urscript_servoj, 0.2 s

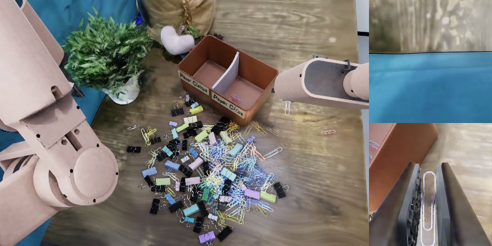R joints -28 100 42 -60 31 81 45, 577 15 120, 41 25 -88, 11 -97 -23, 8. L joints -143 -102 -116 98 -137 138 133, 423 412 211, 0 -1 -100, -100 1 0, 82. Camera 267 121 592, 40 18 -90, 21 -97 -11
servoj([-0.4947, 1.7442, 0.7350, -1.0445, 0.5378, 1.4208, 0.7893]) # right
rq_move(230) # right
servoj([-2.4995, -1.7819, -2.0217, 1.7143, -2.3841, 2.4113, 2.3155]) # left
rq_move(1) # left

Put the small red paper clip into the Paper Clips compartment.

servoj([-0.4766, 1.7602, 0.7362, -1.0365, 0.5793, 1.3630, 0.6608]) # right
rq_move(234) # right
